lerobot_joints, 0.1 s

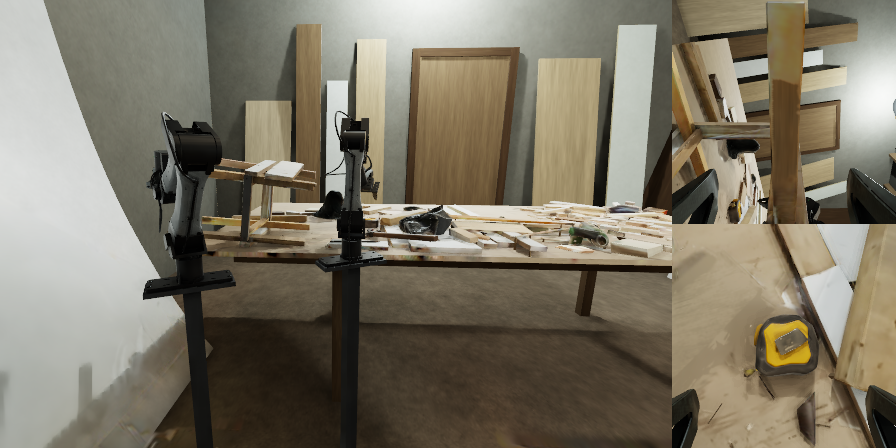R joints -30 109 87 -31 12 12, 414 -509 148, 41 -47 -78, -73 -69 4, 98. L joints 13 56 16 46 40 -89, 316 191 256, 88 -46 9, -13 -5 99, 74. Camera -889 233 333, 89 -41 -20, -42 -91 1
{"right_j1.pos": -29.9, "right_j2.pos": 108.5, "right_j3.pos": 86.8, "right_j4.pos": -31.0, "right_j5.pos": 11.8, "right_j6.pos": 11.9, "right_grip.pos": 100, "left_j1.pos": 13.0, "left_j2.pos": 55.6, "left_j3.pos": 16.1, "left_j4.pos": 46.5, "left_j5.pos": 40.2, "left_j6.pos": -88.5, "left_grip.pos": 75}

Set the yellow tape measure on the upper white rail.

{"right_j1.pos": -31.1, "right_j2.pos": 110.0, "right_j3.pos": 86.1, "right_j4.pos": -27.2, "right_j5.pos": 8.9, "right_j6.pos": 10.0, "right_grip.pos": 100, "left_j1.pos": 13.0, "left_j2.pos": 55.6, "left_j3.pos": 16.1, "left_j4.pos": 46.5, "left_j5.pos": 40.2, "left_j6.pos": -88.5, "left_grip.pos": 76}
